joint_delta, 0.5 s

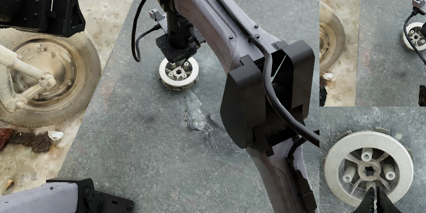R joints 37 146 142 -83 0 -6, 398 85 68, 4 4 -100, 68 -73 0, 6. L joints 12 77 99 -85 6 10, 273 263 311, 46 0 -89, 1 -100 0, 94. Camera 53 0 568, 37 20 -91, 24 -96 -11

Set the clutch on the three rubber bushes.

R511578660405505463499
